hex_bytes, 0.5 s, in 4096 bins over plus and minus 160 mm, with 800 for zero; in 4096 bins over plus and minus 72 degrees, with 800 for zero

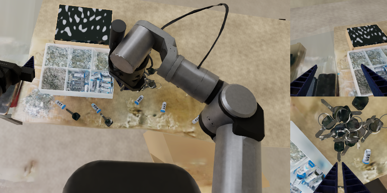R 56 823 250, 0 100 0, 82 0 -58, 12. L -268 710 297, 13 55 83, 99 2 -17, 103. Camera 857, 15 96 25, 99 -16 0

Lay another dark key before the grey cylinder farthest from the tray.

8157F18D98007FE81CE5C800800800800800800000
